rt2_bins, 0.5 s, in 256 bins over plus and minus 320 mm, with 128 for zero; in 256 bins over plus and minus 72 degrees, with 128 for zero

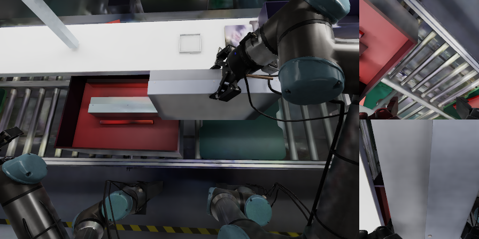R 414 -89 547, -1 49 -87, -100 0 2, 86. L 249 629 461, 39 34 -86, -66 75 0, 88. Camera 156 -27 1037, 28 7 -96, 2 -100 -7

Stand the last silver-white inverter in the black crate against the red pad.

0 126 138 128 128 128 128 123 128 128 128 128 128 128 0
